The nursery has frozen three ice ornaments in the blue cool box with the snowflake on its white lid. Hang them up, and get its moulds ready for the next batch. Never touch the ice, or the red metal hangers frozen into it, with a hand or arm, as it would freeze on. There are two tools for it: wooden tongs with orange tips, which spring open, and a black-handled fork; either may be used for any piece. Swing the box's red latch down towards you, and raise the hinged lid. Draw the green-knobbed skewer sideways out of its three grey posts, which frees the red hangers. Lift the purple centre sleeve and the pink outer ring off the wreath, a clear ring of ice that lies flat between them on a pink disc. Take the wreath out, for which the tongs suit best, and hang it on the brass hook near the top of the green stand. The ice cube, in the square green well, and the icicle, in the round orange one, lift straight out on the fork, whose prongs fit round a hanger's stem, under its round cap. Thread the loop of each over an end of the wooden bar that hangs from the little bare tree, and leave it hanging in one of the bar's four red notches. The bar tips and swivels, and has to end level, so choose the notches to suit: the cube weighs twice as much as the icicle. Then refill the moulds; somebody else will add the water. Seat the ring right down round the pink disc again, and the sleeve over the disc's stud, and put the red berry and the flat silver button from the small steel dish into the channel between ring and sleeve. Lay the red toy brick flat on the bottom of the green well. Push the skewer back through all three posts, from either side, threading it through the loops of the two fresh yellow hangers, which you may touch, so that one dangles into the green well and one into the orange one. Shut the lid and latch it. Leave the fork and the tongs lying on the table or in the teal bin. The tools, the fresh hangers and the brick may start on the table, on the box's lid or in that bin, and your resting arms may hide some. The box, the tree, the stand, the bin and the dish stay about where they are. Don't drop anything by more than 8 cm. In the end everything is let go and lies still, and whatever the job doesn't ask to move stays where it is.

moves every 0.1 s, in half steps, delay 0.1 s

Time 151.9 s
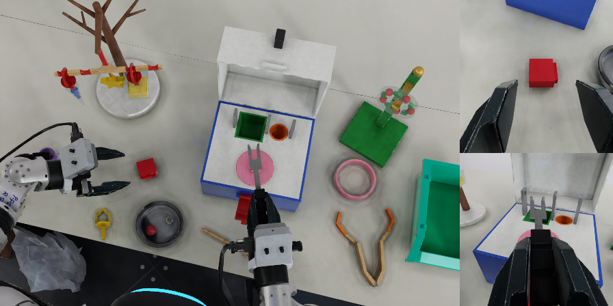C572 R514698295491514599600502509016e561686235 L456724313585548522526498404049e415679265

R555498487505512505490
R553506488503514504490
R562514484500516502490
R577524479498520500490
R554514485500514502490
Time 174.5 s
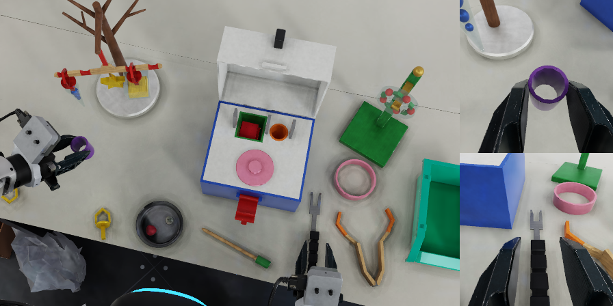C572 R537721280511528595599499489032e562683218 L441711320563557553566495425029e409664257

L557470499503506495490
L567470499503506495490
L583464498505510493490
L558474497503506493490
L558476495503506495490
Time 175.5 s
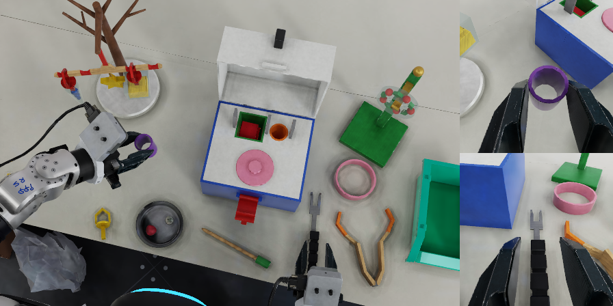C572 R537721280511528595599499489032e562683218 L468703319569554548559496419029e411667263

L587468487503508495490
L557478491502504498490e517522525
L557480491502506498490e521522526
L566474493504506499490
L581468488506508499490
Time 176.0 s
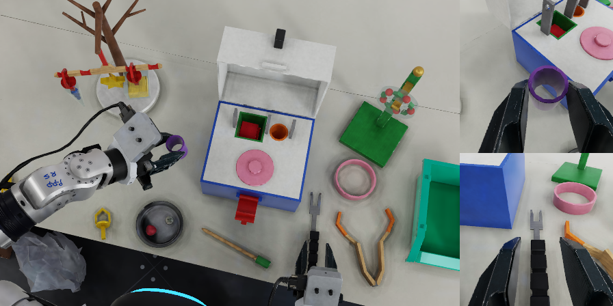C572 R537721280511528595599499489032e562683218 L482701317571553545555496417029e416671269

L555480489
L555488487500506502490
L567486487500506502490
L584482482500508502490
L551488490
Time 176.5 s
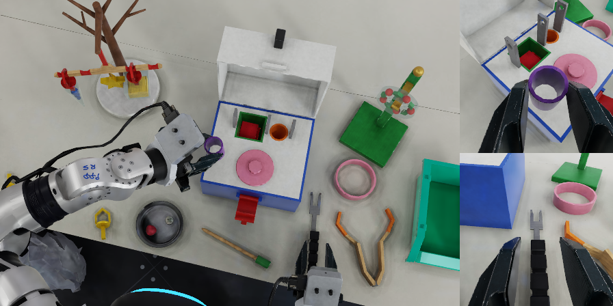C572 R537721280511528595599499489032e562683218 L498697315573554542551498414029e425674277

L545498491499504504490
L545502491499504504490
L551500488499506504490
L539500492499502504490
L533496494
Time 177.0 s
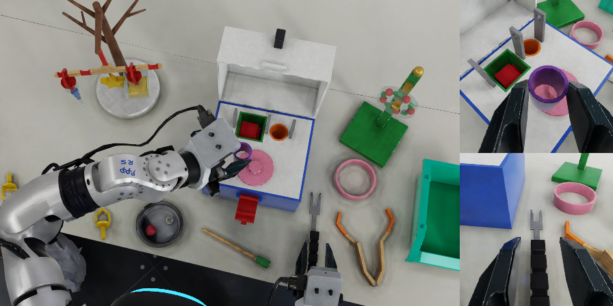C572 R537721280511528595599499489032e562683218 L508699313571558540549500413029e435675282

L524494495500502500490
L518496497
L515498495
L515500495502504498490
L516500497
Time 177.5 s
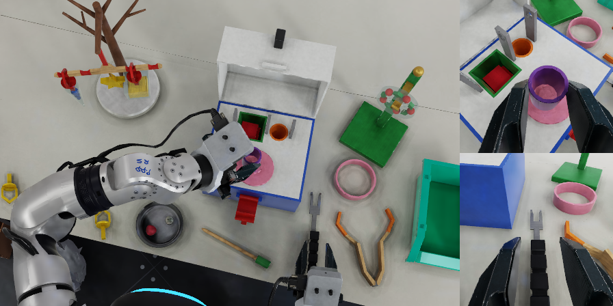C572 R537721280511528595599499489032e562683218 L511702312570561538549499413029e439675284

L516500499
L514498497
L512494498
L512488498
L512486498
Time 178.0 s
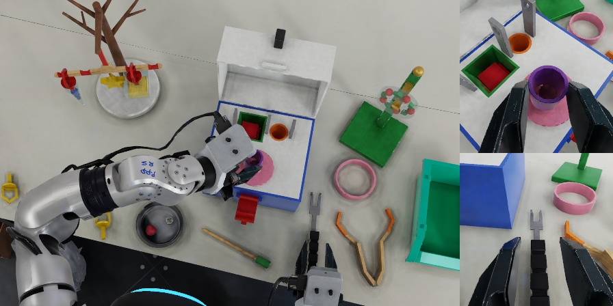C572 R537721280511528595599499489032e562683218 L512704312569561538549499413029e439677284

L510486498
L510484498
L510484498
L508486498
L506488499
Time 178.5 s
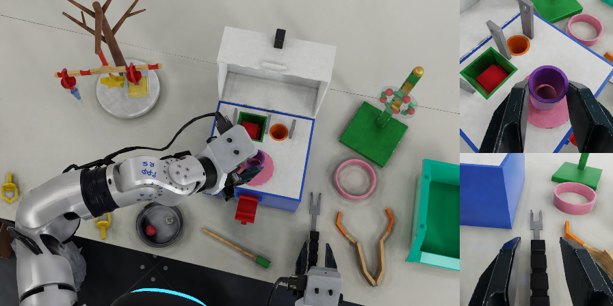C572 R537721280511528595599499489032e562683218 L512704312570561538549499413029e440677284

L504490499
L502494500
hold
hold
hold
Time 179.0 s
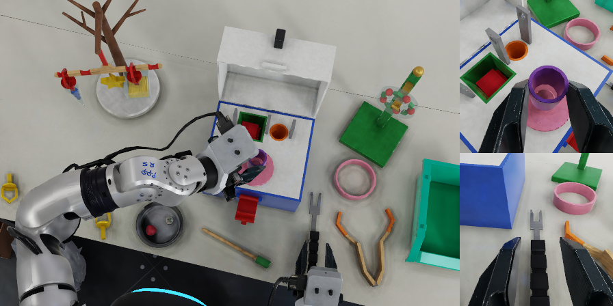C572 R537721280511528595599499489032e562683218 L513703312571559538548499412029e440676284

L498506500
L498512498502500500490
L496514499
L496512499
L496510501
L494516501
L494520499
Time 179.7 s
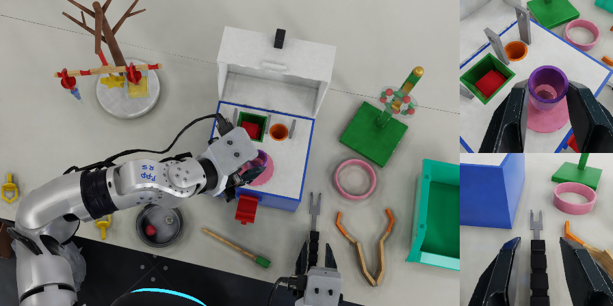C572 R537721280511528595599499489032e562683218 L513703311572558539548500412029e439677283

L494522499
L493518497
L493514497
L493514497
L493514497
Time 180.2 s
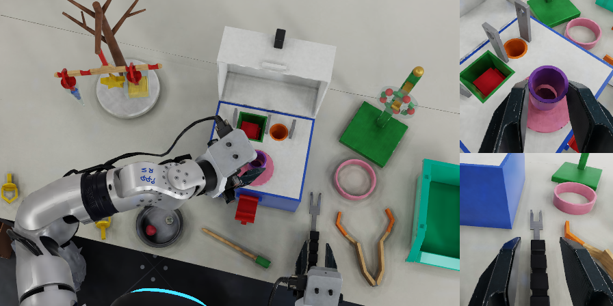C572 R537721280511528595599499489032e562683218 L513705311572557539548500412029e439678283

L492514500
L492514500
L493514497
L493514497
L493512497
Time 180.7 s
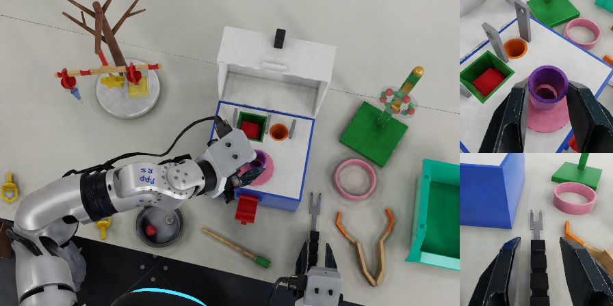C572 R537721280511528595599499489032e562683218 L513705311573557539548500412029e439678283

L495512497
L496510499
L496510499
L496510499
L498508498
L496508499
L496508499
L497508496
L496508499
L496510499
L495510497
L496508499
L493510497
L489512496
L489512496
L491510498
L496502499
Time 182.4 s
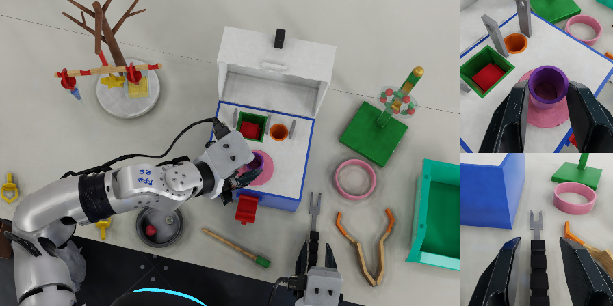C572 R537721280511528595599499489032e562683218 L512706311572557539548499412029e438679282

L496502499
L496502499
L496502499
L496502499
L496504499
L496502499
L496502499
L496502499
L496502501
L496502501
L496504501
L496502501
L496502501500500502514
L496502501500500500513
L496502501500500500510
L515474505504500489500
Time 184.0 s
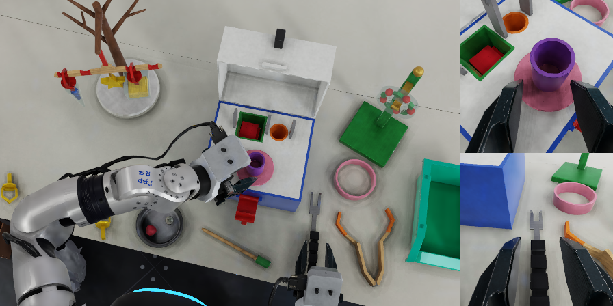C572 R537721280511528595599499489032e562683218 L509710310569562537548500412040e437679282

L513476506504500491500
L509482504503500493500
L506490501
L504494499
hold
